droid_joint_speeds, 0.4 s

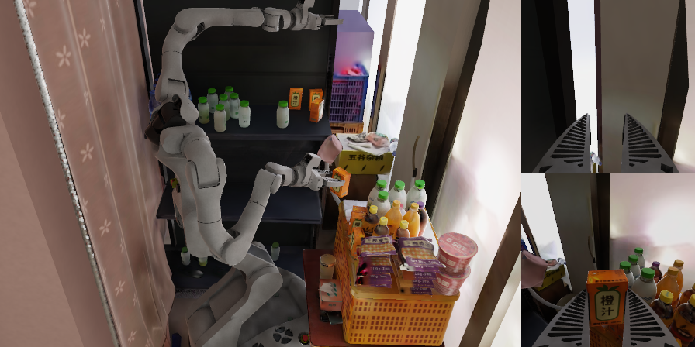R joints -89 -18 -18 -144 42 -60 -42, 574 -85 594, 91 14 -38, 15 -99 -1, 60. L joints -77 45 154 -92 -137 7 29, 782 381 1086, 97 17 -16, 17 -98 0, 58. Camera -281 -1383 1661, 31 77 -56, 93 -37 0

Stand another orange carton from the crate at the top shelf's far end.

[0.78, -0.21, 0.12, 0.22, 0.79, -0.40, 0.46, 0.84, 0.00, 0.00, 0.00, 0.00, 0.00, 0.00, 0.00, 0.51]
